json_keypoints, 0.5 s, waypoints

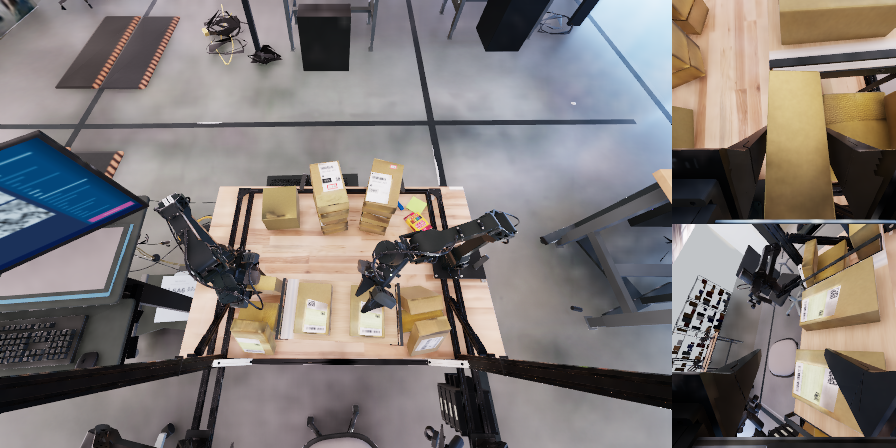R -195 -61 304, -62 58 -52, 70 11 -70, 74. L -118 280 175, -1 -48 -88, -99 10 -4, 54. Camera -302 8 1051, 43 1 -90, 0 -100 -1
{"right": {"points": [-120.2, -131.7, 366.7, -227.6, -66.7, 337.1, -161.5, -56.2, 270.6]}, "left": {"points": [-116.8, 337.6, 279.9, -155.0, 283.4, 173.2, -81.6, 276.0, 176.3]}}

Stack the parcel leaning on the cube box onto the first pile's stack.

{"right": {"points": [-120.0, -131.6, 367.0, -227.4, -66.7, 337.5, -161.2, -56.2, 270.9]}, "left": {"points": [-107.1, 337.2, 280.9, -134.2, 281.9, 174.8, -83.5, 276.6, 176.8]}}
